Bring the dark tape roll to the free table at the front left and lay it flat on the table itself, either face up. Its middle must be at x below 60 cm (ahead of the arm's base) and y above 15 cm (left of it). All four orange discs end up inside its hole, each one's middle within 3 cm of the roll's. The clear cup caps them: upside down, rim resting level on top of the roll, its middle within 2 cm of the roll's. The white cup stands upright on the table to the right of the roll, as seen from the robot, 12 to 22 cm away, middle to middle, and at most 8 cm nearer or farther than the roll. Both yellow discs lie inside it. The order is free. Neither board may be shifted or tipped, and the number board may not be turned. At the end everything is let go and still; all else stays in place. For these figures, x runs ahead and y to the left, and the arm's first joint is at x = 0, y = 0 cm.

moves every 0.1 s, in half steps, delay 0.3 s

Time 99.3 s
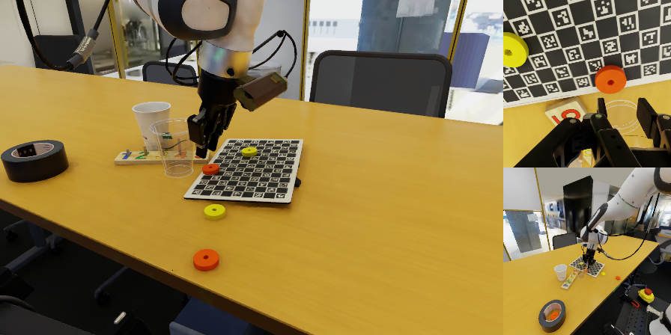C526 R473573411475596514454501411036e427440329

hold
R499498497
R499498496
R499498496
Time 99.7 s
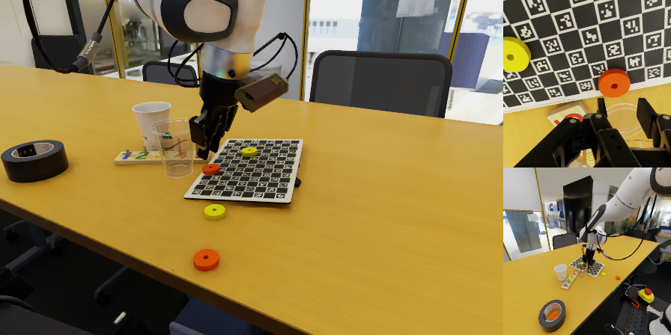C526 R474574412475596513454500411036e427441330

R499498496
R499498497
R499498497
R499498497
R499498497
R499498497
R499498497
R499498497
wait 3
R498520499500500500512
R497542503500500500512
R496554505500500500509
R498564510
R504554512
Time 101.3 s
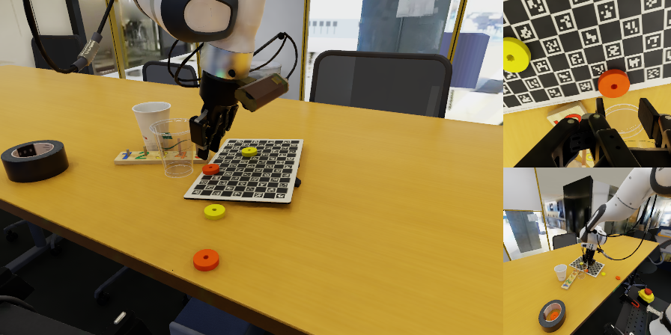C526 R474574412476596512454500411039e427441330

R508540513
R512526515
R511516517506498500500
R511514517506498500500
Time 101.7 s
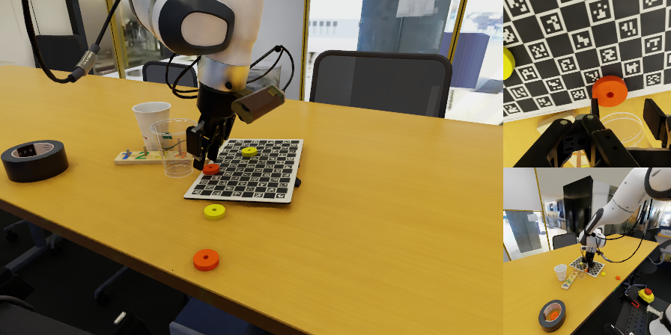C526 R472579411475596510454497411048e427443333

R511514517506498500500
R512514515
R509512512
R505508508
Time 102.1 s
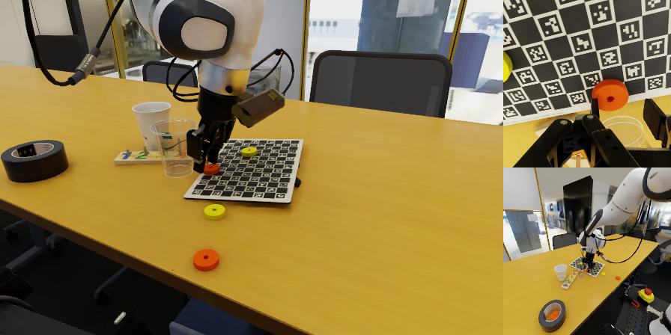C526 R472580411475596511454498411048e428444334

R502504505
hold
hold
R499496497
